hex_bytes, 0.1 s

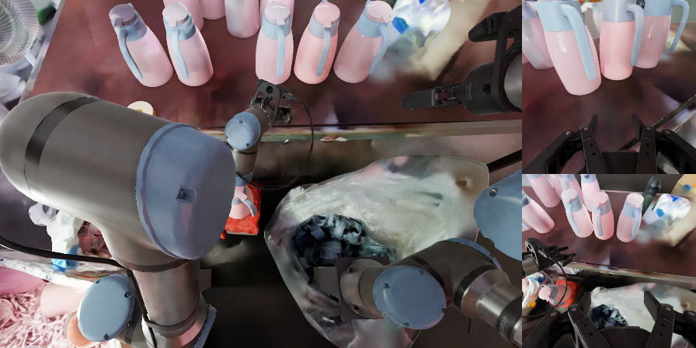R 332 398 305, -9 87 49, 98 0 17, 87. L 66 662 489, 36 61 71, 89 0 -46, 61. Camera 750, 1 94 34, 100 -1 0

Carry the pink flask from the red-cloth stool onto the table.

77E73D9068A084071918872677373B7528028864DC
